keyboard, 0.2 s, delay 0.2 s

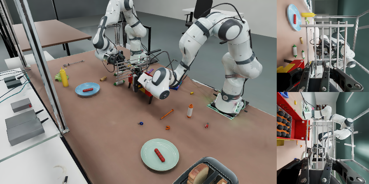R -79 539 1179, 74 0 -67, 0 -100 0, 41. L -34 564 1126, -53 0 85, 0 -100 0, 29. Camera 806, 0 55 84, 100 0 0

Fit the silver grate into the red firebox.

R> d6 s5 x1 L> x29
